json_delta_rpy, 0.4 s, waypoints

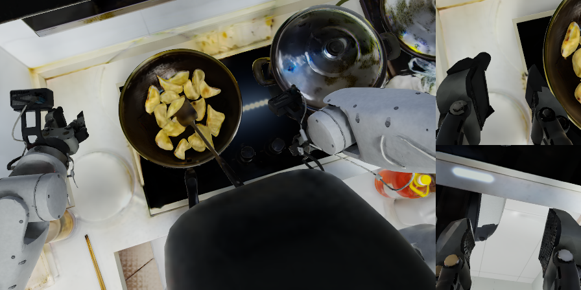R 264 -224 222, 5 2 -100, 24 -97 0, 61. L 465 268 293, 73 -16 -67, -21 -98 0, 29. Camera 185 17 995, 18 -5 -98, -30 -96 0

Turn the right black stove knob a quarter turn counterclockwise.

{"right": {"position": {"x": 6.7, "y": 12.2, "z": -155.6}, "rotation": {"roll": -0.7, "pitch": 2.7, "yaw": -0.8}, "grip": 0.52}, "left": {"position": {"x": -0.2, "y": -0.3, "z": 0.1}, "grip": 0.25}}
